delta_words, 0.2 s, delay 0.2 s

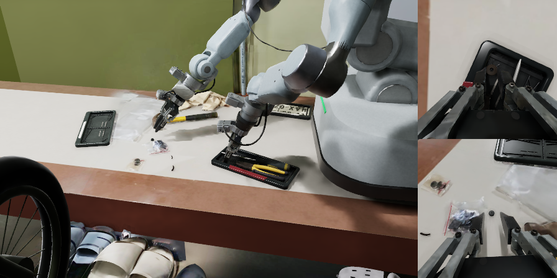R -205 702 1281, -61 77 -21, -33 0 94, 28. L 57 736 1111, -37 93 5, 14 0 99, 17. Camera 754, 0 51 86, 100 0 0

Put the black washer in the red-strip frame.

R left 13 down 35 near 4 tipaway 0 close 1 L right 2 up 25 near 1 tipaway 0 open 15
